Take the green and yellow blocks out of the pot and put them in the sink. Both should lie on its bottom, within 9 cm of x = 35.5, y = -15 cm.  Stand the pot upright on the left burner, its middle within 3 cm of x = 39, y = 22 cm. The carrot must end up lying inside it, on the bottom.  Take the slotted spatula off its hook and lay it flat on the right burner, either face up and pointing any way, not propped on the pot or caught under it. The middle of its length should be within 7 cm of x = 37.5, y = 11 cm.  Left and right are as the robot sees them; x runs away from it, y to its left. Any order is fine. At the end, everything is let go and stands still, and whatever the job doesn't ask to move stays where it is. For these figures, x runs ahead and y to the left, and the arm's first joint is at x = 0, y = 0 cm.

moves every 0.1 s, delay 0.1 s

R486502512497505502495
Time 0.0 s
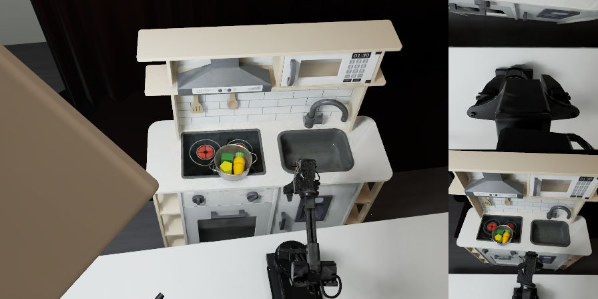C554 R556780409503600504401503485051

R472502523495511503495
R456506533490513504500
R446507538487516505500
R441509540485517505500
R441510541485519504500
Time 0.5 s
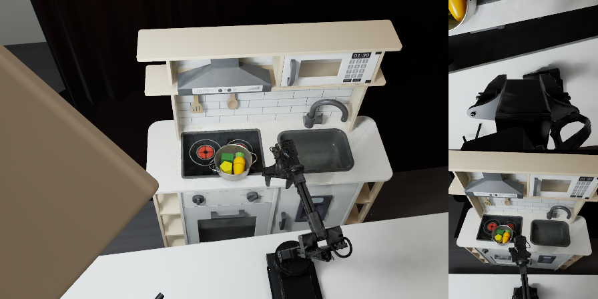C554 R539782422495599489401497515047

R441511541485520504500
R442512541485520505500
R449511536487518504500
R455510531488516502500
R468513522491512502500
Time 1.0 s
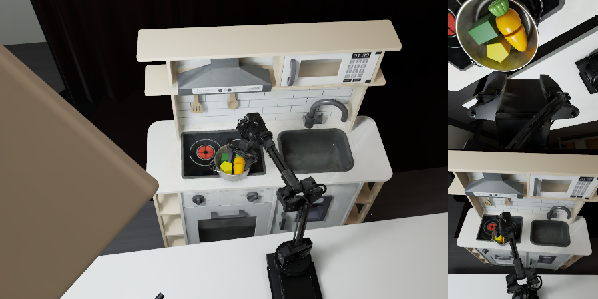C554 R512786443478593472415496553047

R477518515493510503500
R489518507494509501500
R496517502496506500500
R499512499496505500500
R500509499497504500500
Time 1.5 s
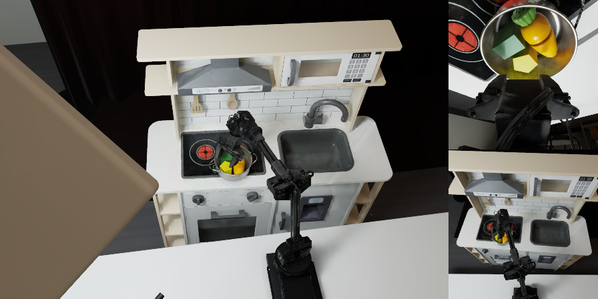C554 R503794448471589466424499565047

R500505500
R500502500
hold
hold
R502504500502501499500
R504507500504501499500
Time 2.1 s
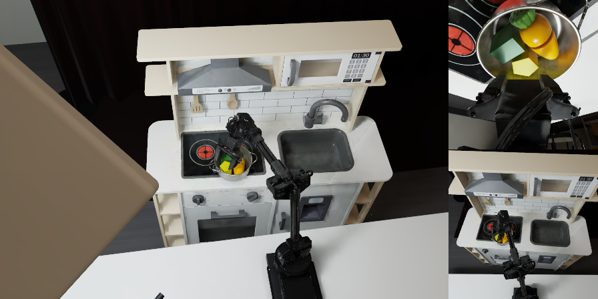C554 R503796448470589465425500566047

R504509499
R503509500501500499500
R502508500
R502507500500499498500
R503507499
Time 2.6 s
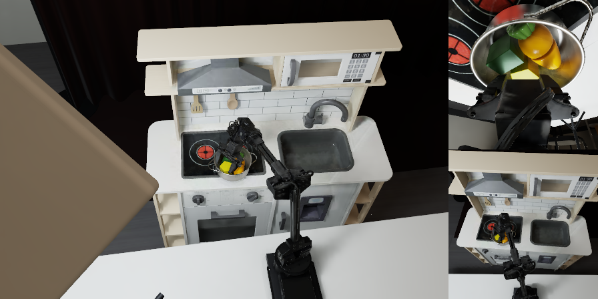C554 R503800448469589467426500567047

R502508499
R502508500
R502508500
R501506499
R502503499
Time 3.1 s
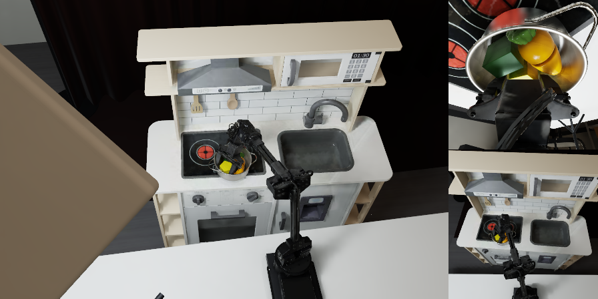C554 R503803448470589467426499567047

R502502499
R502503500
R502502500
R502502500
R501502499
R501503499
R502503500
R502502500
R501502499
R502502499
R502502500
R502502500500500499460
R502502499500500499460
R501502500500500499463
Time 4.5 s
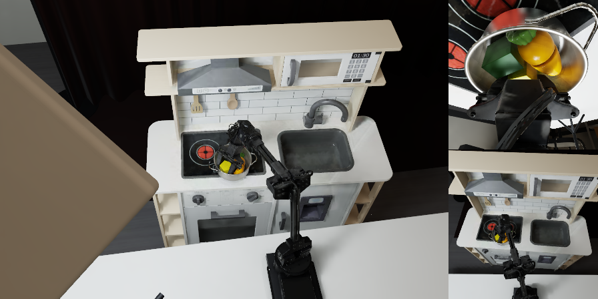C554 R503803448470589467426499567038

R501502500500500499463
R502502499500500499463
R499481501508500501490
R496459502516500503490
R502445504521501504490
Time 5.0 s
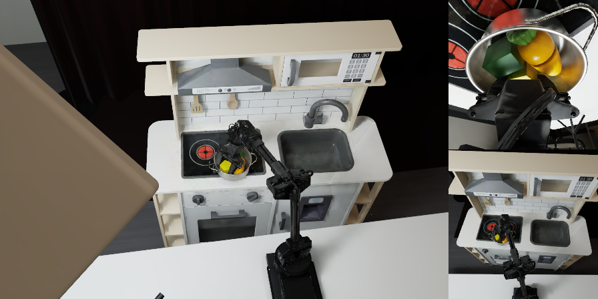C554 R504801448470590470426498567038

R509437504524502504490
R534460508516505503490
R557483512506508503490
R570497518501511503490
R573504519499512503490
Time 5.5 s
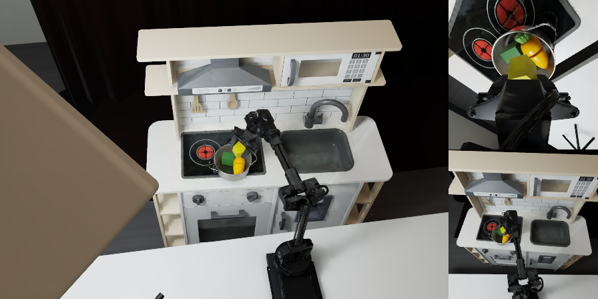C554 R517784454463593495431476568038

R571508518498512502490
R570513518498512502490
R570515518498512503490
R570515519498512503490
R570514518499512502490
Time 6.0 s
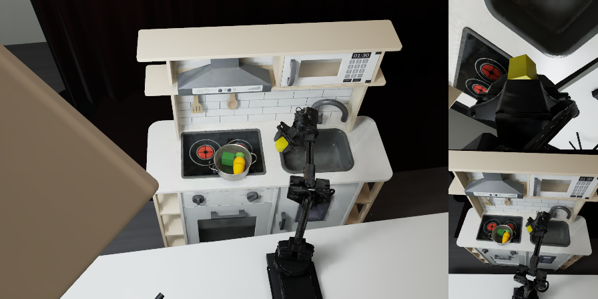C554 R551791464459591501444474579038

R569515517499511502490
R565521515498510503490
R562528515497511503490
R543538508493510502490
R525547501491509502490
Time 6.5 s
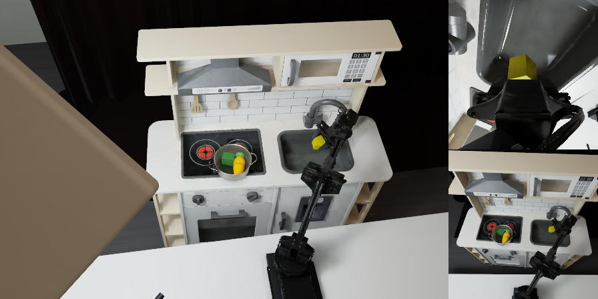C554 R582802472456590507460474588038

R511540499492506501490
R504530499494504500490
R502522499496503499490
R502516498497502499490
R502511498497502499490
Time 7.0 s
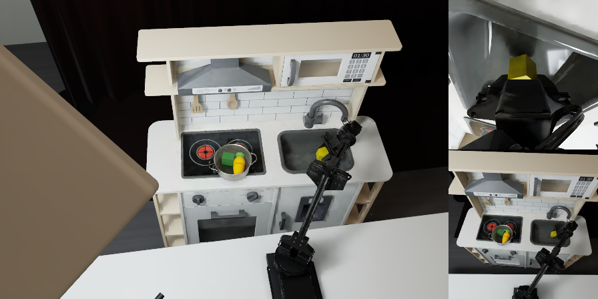C554 R586817473455589503468481593038

R502509499498502499490
R502505499498501499514
R501503499499500499513
R502503499499500499511
R502501498
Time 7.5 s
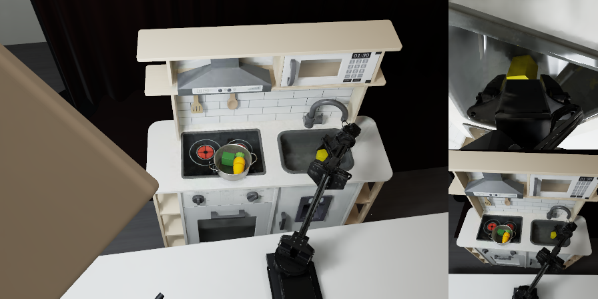C554 R586820473455589502469483594049

R501500498
hold
R501500499
R502500498
R501500498
hold
R501500499
R501501498
R501500499
R502500499
R501500499
hold
R502499498
R502500498
R502500499
R499481502501500498500
R497462504503500498500
R486450501502501497490
R478438500502503495490
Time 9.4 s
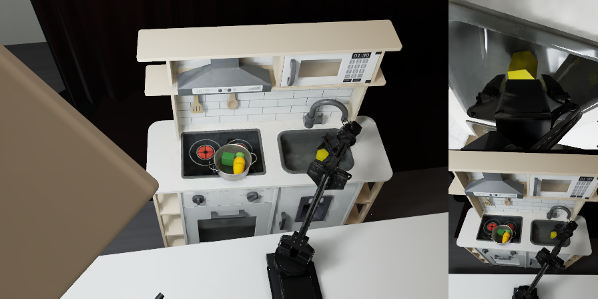C554 R586815473455589502473484595048

R457454494501504493494
R440472489501506491500
R432478486501506490500
R432478487502506490500
R432477488502506490500
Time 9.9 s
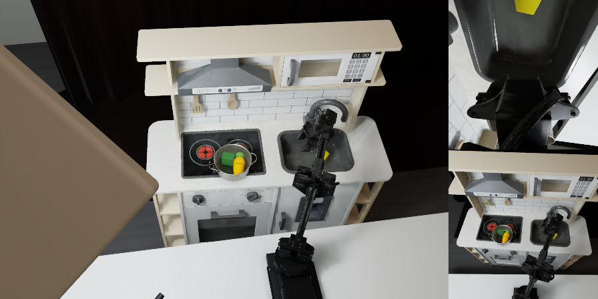C554 R563798470466594506487488598041

R432478487502505490500
R431478488503505491500
R431478488504505492500
R432485488502504492500
R432491487500504492500
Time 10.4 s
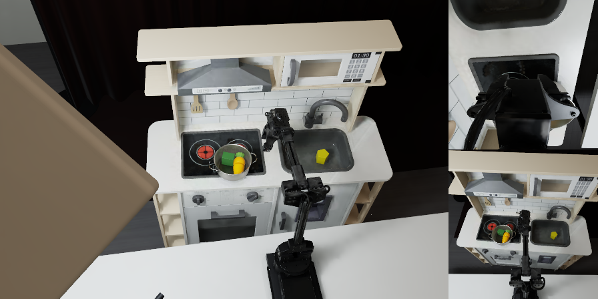C554 R532791464484598510504491600041

R441494488500503493500
R451498489499502493500
R466505491500502494500
R476512494501501495500
R487515495499502495500
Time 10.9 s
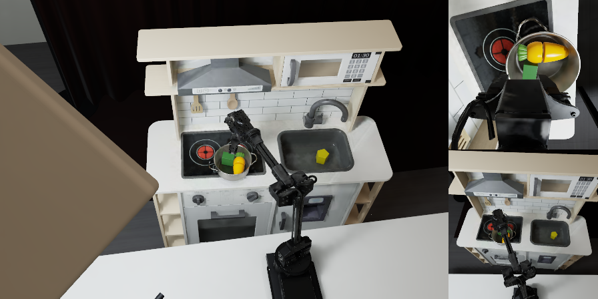C554 R509790460495599512513489599041

R494515496499501496500
R497512498
R499509498500501498500
R499503499
R499501499
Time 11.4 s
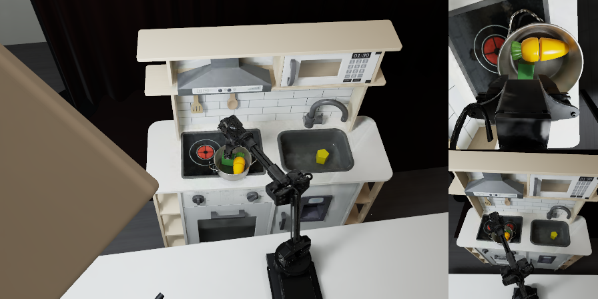C554 R507795460498599511515489598041

hold
hold
hold
hold
hold
hold
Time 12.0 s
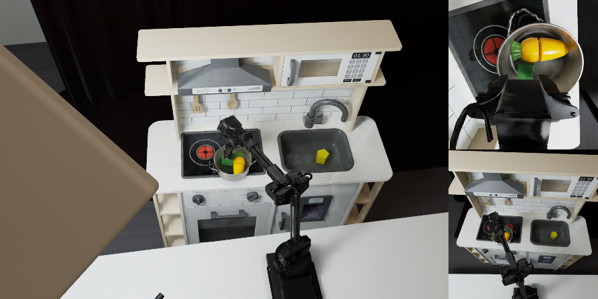C554 R507795460499599511515489598041

hold
R501508499
R502515500
R501517500
R501518500
R502516500
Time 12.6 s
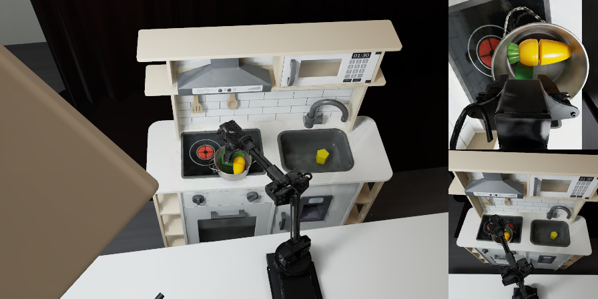C554 R506801459499599512515488598041

R502512500
R501506501500500500460
R501502501500500500460
R502500500500500500474
R501500500500500500476
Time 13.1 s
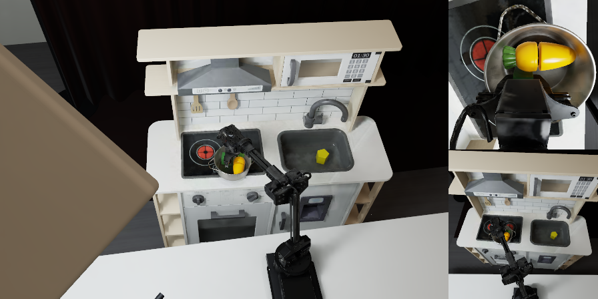C554 R506805459499599512514489598025

R501500501500501500476
R502500501500500500476
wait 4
R499481501501499500490
R496462500502498501490
R502448501501497501490
R507441502501497502490
R532461505500491502490
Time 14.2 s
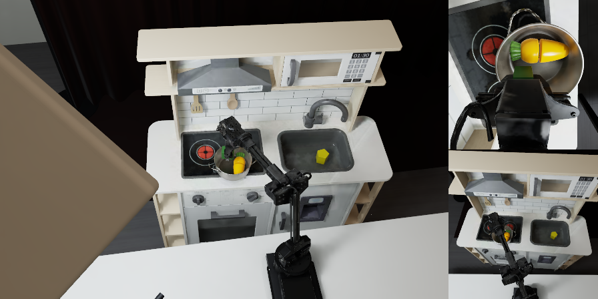C554 R507793460500599510510490599025

R556484507498485500490
R569496511497486500490
R570504510497486501490
R568513510497486500490
R567519510497486500490
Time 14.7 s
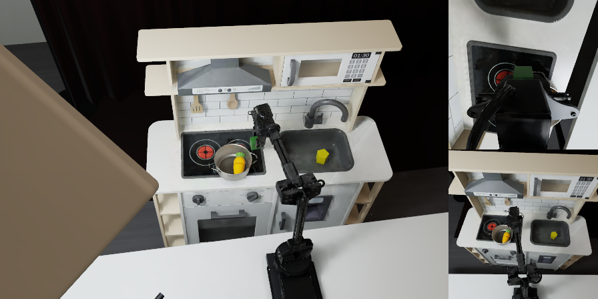C554 R533789464498600506476493597025

R565521510497486501490
R566522510497486501490
R559531508497485501490
R553538507496485500490
R534541503496487500490
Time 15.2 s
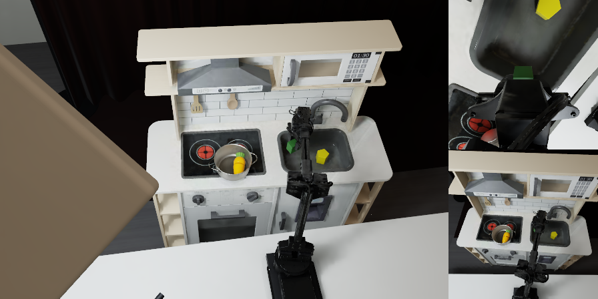C554 R563800469498600503444497583025

R519542501497489500490
R508534499497491500490
R504526499498494500490
R503519500499495500490
R503515500499496500490
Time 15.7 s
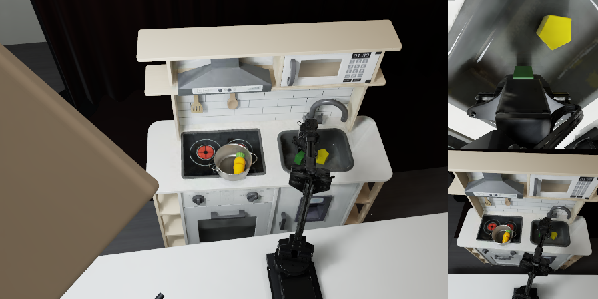C554 R569817470498600499430499572025

R503511500499497500490
R503508499
R503504500500499500514
R503501500500499500512
R502500500500500500509
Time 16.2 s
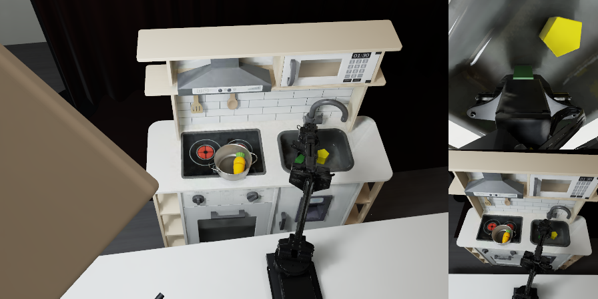C554 R570821470498600498427500568031

R502500500
R502500500
R502500500
R502500500
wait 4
R498481502501498499500
R496460505503495499500
R488447501502488499490
R481435497504482498490
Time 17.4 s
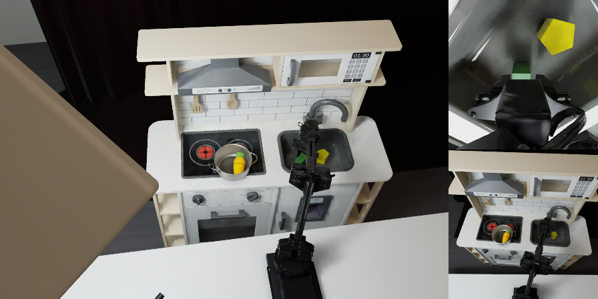C554 R570815470498600496424501565033

R466452488503474498494
R455469481501468498500
R450477477500467498500
R449479477501466498500
R450479477501466498500
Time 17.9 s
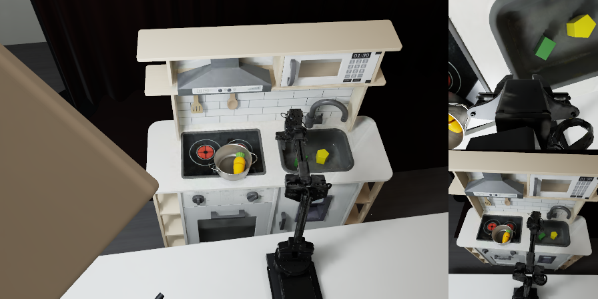C554 R554797464502600501402502522026

R450480477501466498500
R450483477501466498500
R450485476501466497500
R449488475501466497500
R448490475501465498500
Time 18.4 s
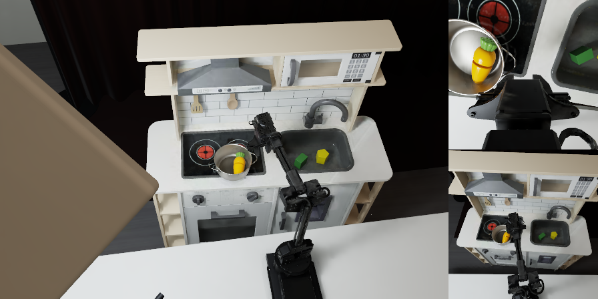C554 R530790455505600505407507463026

R449491476501465498500
R448492477501466498500
R457497480501471498500
R466500485501476499500
R480509489500482498500
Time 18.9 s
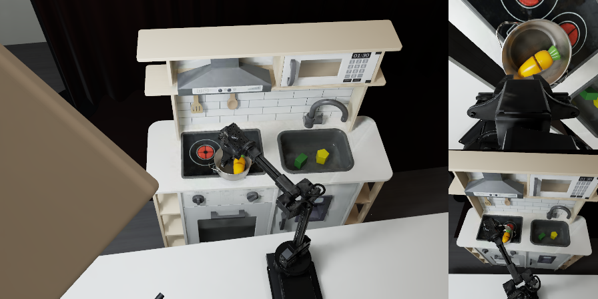C554 R509788445505599509441511420026

R489514491499486498500
R493513495500490499500
R496512496500492499500
R497508497500494499500
R498506497500495499500
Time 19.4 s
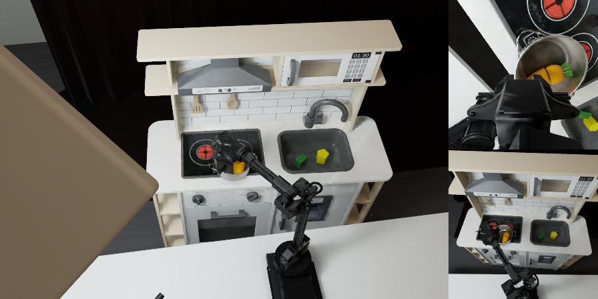C554 R505793443505599511458512410026

R497504498500497500500
R497502498
R498500498
R498500498
R498500498
R498500498
R498500498
R498500498
R498500499
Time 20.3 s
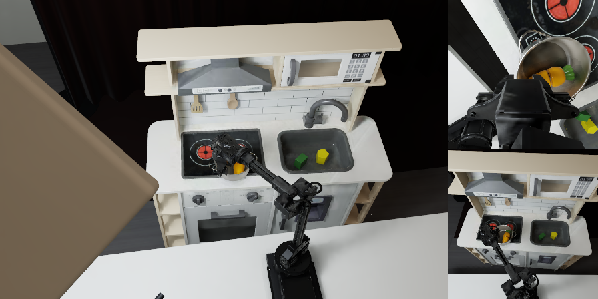C554 R505794442505599511461512409026

hold
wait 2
R500507499
R500515500
R501517499
R501516500
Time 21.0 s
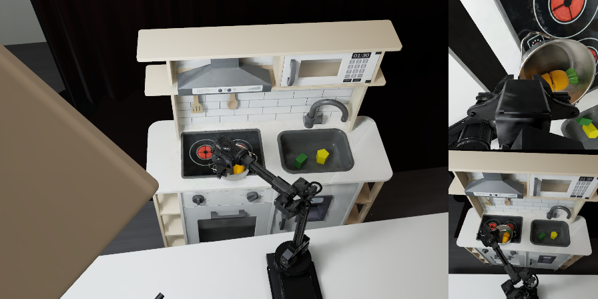C554 R504798442505599511462512409026

R501513500
R501511500
R501505500500501500474
R501502500500501500474
R501501500500501500488
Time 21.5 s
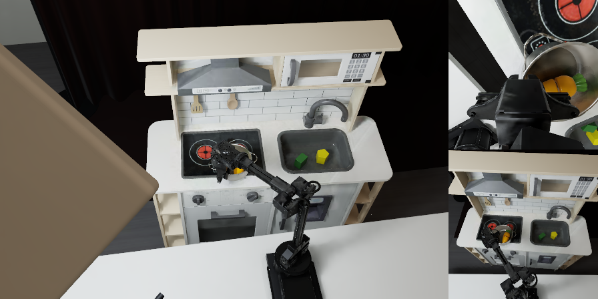C554 R504803442505599511462512408009

R501500500500501500495
R501500500500501499495
R501500500500500499495
hold
hold
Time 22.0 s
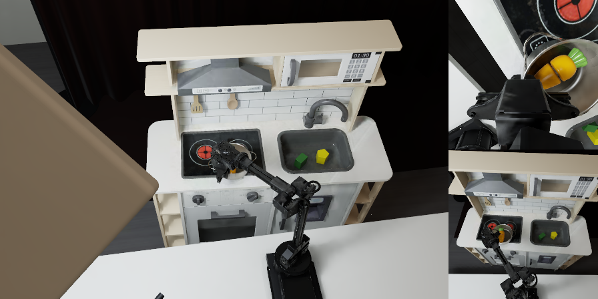C554 R504803442505599512461512409006

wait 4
R497483502500500500495
R491466504501499502495
R474473517
R458484528501500502495
R454498529
R455505527
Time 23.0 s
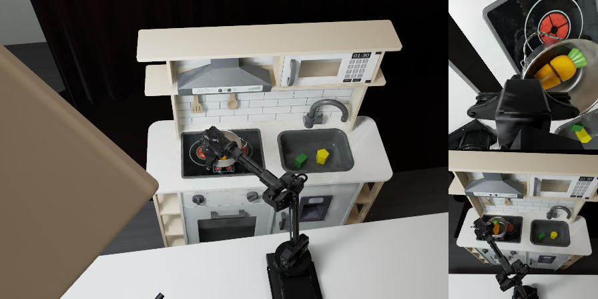C554 R494794450505599512461513409006

R466510520
R476516513
R489517506
R495516501
R498510499
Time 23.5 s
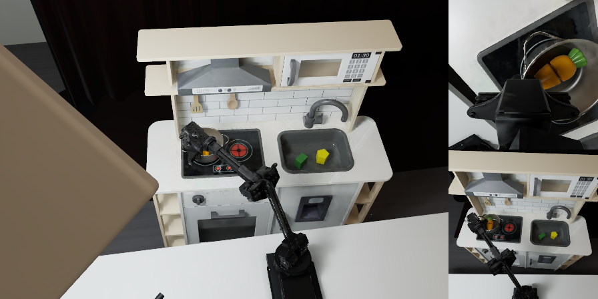C554 R482802458507599510462512408006

R499506499
R499503499500500501519
R499501499499500501519
R498501499499500501514
R498500499
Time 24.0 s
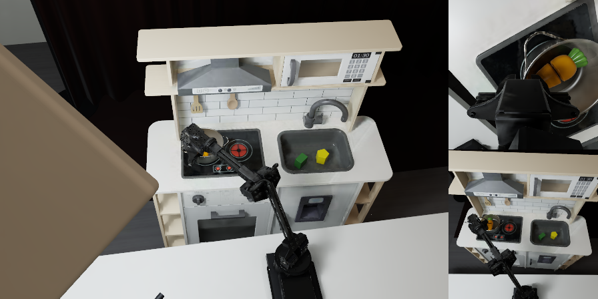C554 R481803458506599512462513409022

hold
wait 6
R499478500503501502500
R499457500505502504500
R500457506513508510513
R501462513521514517513
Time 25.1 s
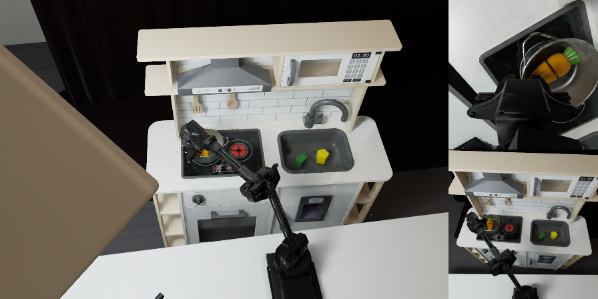C554 R480796459502599515458515411026

R502468516525515519507
R503476515524515519500
R503477515524514519500
R502476514524514518500
R501477514524515519500
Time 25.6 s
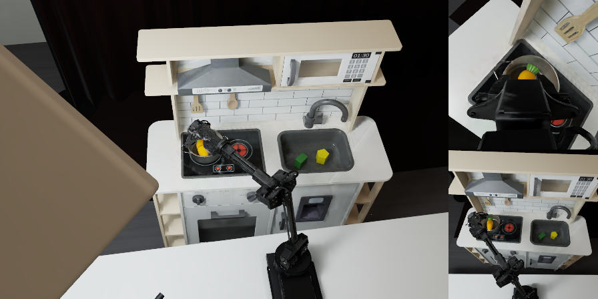C554 R480783468481580557426527438036

R500478514524514519500
R500481515523514517500
R500484516523514516500
R498485518521512515500
R497487521518511513500
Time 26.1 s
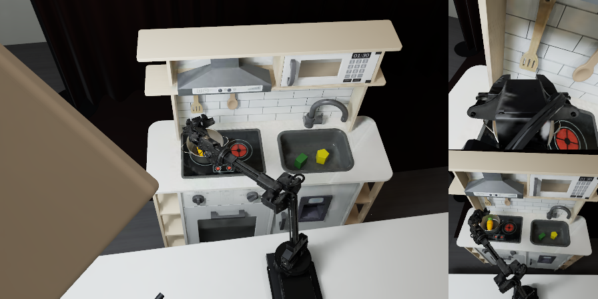C554 R481772477482540590405515474036

R499492522514510510500
R501497523511508506500
R504496522509507505500
R506497520506506503500
R508498518505506502500
